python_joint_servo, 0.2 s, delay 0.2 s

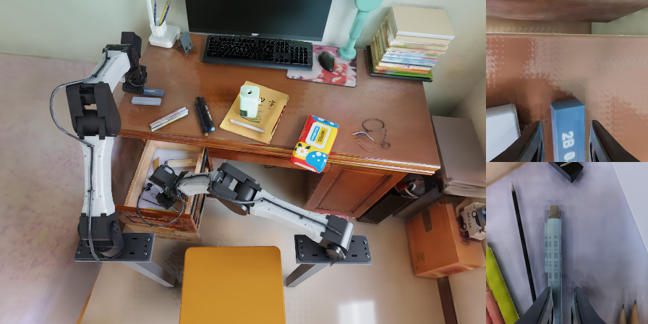R joints 65 183 138 -17 -6 12, 242 258 -235, 11 48 -87, 83 -53 -19, 15. L joints 0 147 132 -54 -12 -83, 578 346 34, 35 21 -91, 94 -12 33, 33. Camera -190 -44 824, 50 -1 -87, 1 -100 1
right.servo_j([1.141, 3.189, 2.410, -0.289, -0.107, 0.209])
right.gripper.move(0.015)
left.servo_j([0.004, 2.557, 2.299, -0.941, -0.210, -1.449])
left.gripper.move(0.033)

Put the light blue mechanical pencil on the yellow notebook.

right.servo_j([1.150, 3.216, 2.434, -0.292, -0.117, 0.213])
left.servo_j([0.004, 2.465, 2.295, -0.934, -0.209, -1.449])
